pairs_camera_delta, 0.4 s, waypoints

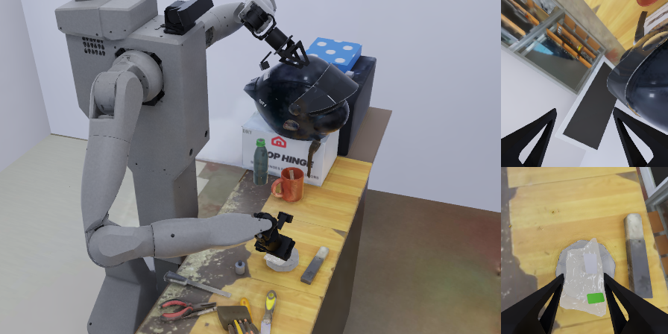R 92 272 1835, 26 47 84, 86 29 -43, 64. L 168 -333 1854, 74 66 14, -11 -9 99, 89. Camera 1308, 0 -83 -56

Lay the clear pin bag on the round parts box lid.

R: position x=+2 y=+3 z=+3 rotation rx=+0.2 ry=+0.1 rz=-0.3 grip=+14 | L: position x=+0 y=+0 z=+0 grip=-1
